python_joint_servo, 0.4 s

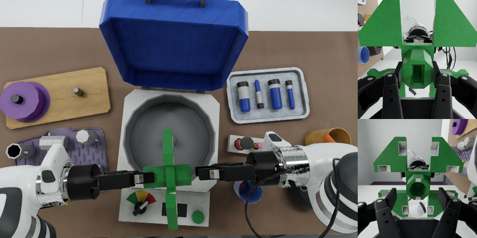R joints 89 -39 -63 -140 75 131 -33, 406 -44 346, -7 100 0, 0 0 -100, 74. L joints 6 -26 -22 -147 -105 97 33, 398 60 344, 7 -100 -1, 1 0 100, 45. Camera 444 9 851, 16 -2 -99, 0 -100 2
right.servo_j([1.545, -0.678, -1.101, -2.439, 1.303, 2.287, -0.576])
right.gripper.move(0.074)
left.servo_j([0.101, -0.450, -0.381, -2.567, -1.840, 1.695, 0.572])
left.gripper.move(0.045)

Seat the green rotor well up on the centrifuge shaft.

right.servo_j([1.581, -0.650, -1.093, -2.428, 1.354, 2.304, -0.599])
left.servo_j([0.102, -0.450, -0.382, -2.563, -1.840, 1.694, 0.571])
left.gripper.move(0.005)
